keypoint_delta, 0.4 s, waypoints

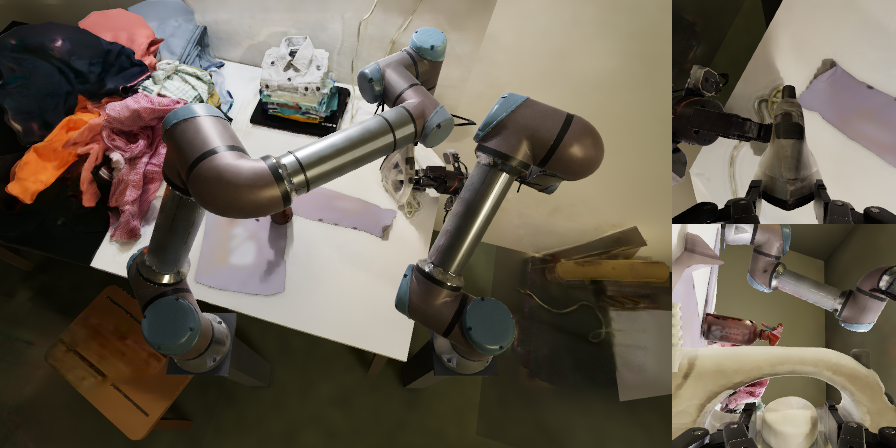R 195 946 657, -95 -31 -5, 31 -94 -15, 56. L 179 826 688, 0 100 0, -98 0 -18, 44. Camera 1053, -2 88 47, 100 2 0

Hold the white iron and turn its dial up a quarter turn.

R500501501504488497496513501 L499499501538500506461500493
